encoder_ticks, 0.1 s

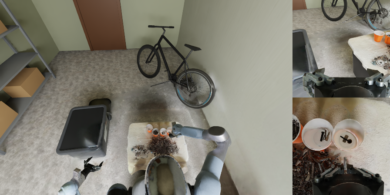R joints 31 52 -99 84 136 -28 33, 530 -223 64, 19 2 -98, 14 -99 0, 8. L joints 97 -70 -88 -114 -12 27 69, 302 456 238, 77 -30 -56, -37 -93 0, 103. Camera -48 61 1356, 67 -3 -74, -5 -100 -1
2400,2640,916,3008,3600,1728,2418,8,3152,1255,1042,756,1916,2357,2836,103

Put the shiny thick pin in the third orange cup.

2463,2621,940,3064,3700,1719,2502,0,3152,1255,1042,756,1916,2357,2836,103
